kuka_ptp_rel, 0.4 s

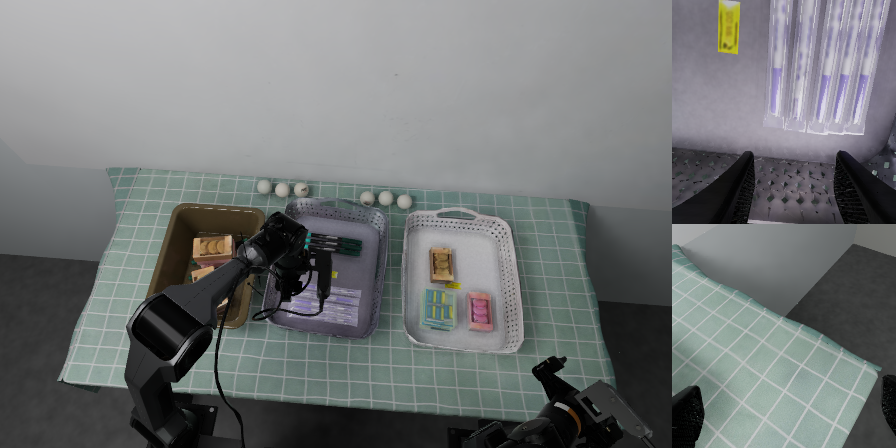R joints -61 24 -17 14 34 -13, 118 -445 183, 51 -64 -57, -78 -62 -1, 100. L joints -29 110 -80 -2 64 59, 316 106 96, 4 -3 -100, -100 -1 -4, 44. Camera -30 0 980, 49 2 -87, 8 -100 2

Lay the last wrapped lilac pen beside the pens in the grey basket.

R: GRIP(99.8)
L: PTP_REL {A1 16.08, A2 -16.82, A3 11.70, A4 0.07, A5 1.40, A6 4.81}
L: GRIP(44.9)
